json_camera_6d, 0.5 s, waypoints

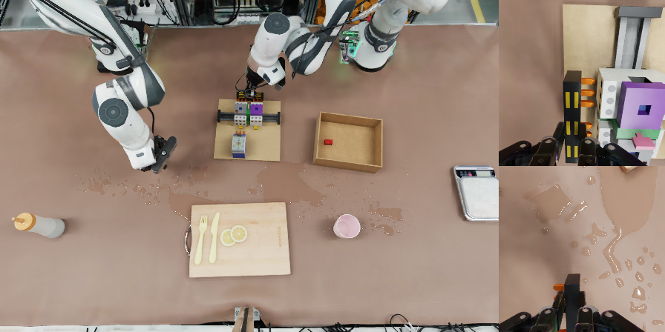R -320 -16 1040, 1 32 95, -42 86 -29, 16. L -9 -277 1138, -24 32 92, -4 94 -34, 17. Camera 1056, -1 -34 -94
{"right": {"position": [-0.320, -0.016, 1.040], "rotation": [0.906, 0.399, -0.145, -0.424, 0.858, -0.289], "gripper": 0.016}, "left": {"position": [-0.009, -0.277, 1.138], "rotation": [0.969, 0.116, 0.217, -0.036, 0.940, -0.339], "gripper": 0.017}}

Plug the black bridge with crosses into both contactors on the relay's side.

{"right": {"position": [-0.320, -0.016, 1.040], "rotation": [0.906, 0.399, -0.145, -0.424, 0.858, -0.289], "gripper": 0.000}, "left": {"position": [-0.010, -0.272, 1.133], "rotation": [0.970, 0.117, 0.214, -0.039, 0.941, -0.337], "gripper": 0.000}}
